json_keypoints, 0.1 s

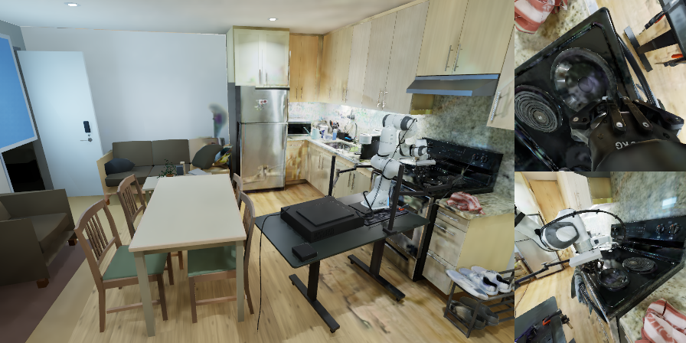R 467 -13 117, 13 -12 -98, -77 61 -18, 16. Camera -1745 -1291 899, 42 85 -32, 90 -44 0
{"arm": {"points": [451.0, 1.4, 235.5, 480.4, -24.2, 120.6, 453.0, -2.2, 114.2]}}

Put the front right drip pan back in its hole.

{"arm": {"points": [461.8, -3.7, 238.7, 487.4, -21.5, 122.4, 471.8, -9.5, 118.9]}}
